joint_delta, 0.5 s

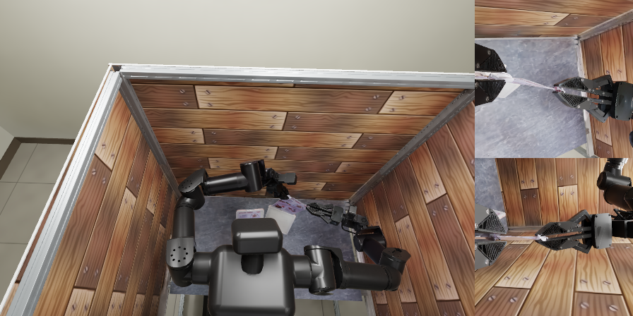R joints -1 -76 46 -80 -72 -50 64, 342 -312 404, 34 93 -12, 94 -35 0, 9. L joints -76 10 -74 -99 36 65 -41, 385 -193 433, -7 -55 -83, -98 19 -4, 9. Camera -107 47 1630, 51 1 -86, 3 -100 1

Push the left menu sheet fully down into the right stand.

R476460500445540587441491 L526533500555496403455491
